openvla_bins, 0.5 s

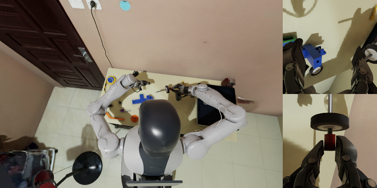R 269 -46 1142, -81 -9 57, -19 -89 -42, 20. L 36 -78 1180, 56 9 82, 77 -40 -49, 82. Camera 1227, -1 -34 -94

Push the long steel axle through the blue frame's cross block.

128 128 128 128 128 128 0 114 137 143 83 84 167 161
